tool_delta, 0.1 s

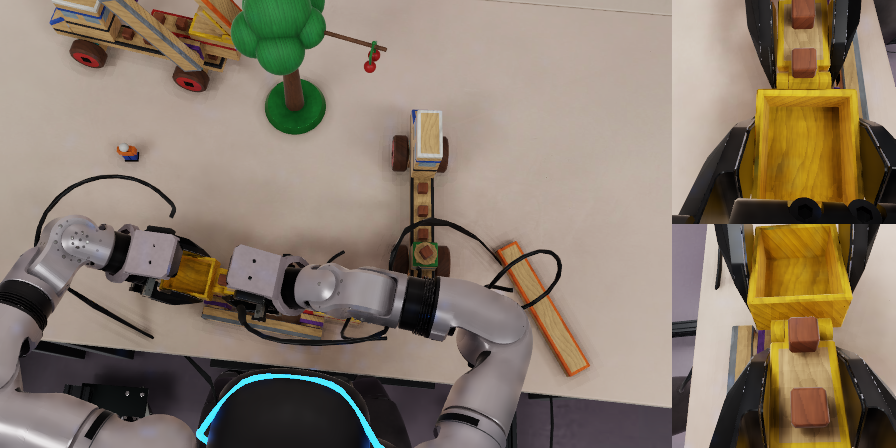R -135 858 157, -81 57 15, 18 1 98, 31. L -176 845 164, 73 67 -12, -20 4 -98, 52. Camera 917, 0 96 27, 100 0 0

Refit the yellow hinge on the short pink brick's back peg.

R520498498501507498469 L491504500499497497460
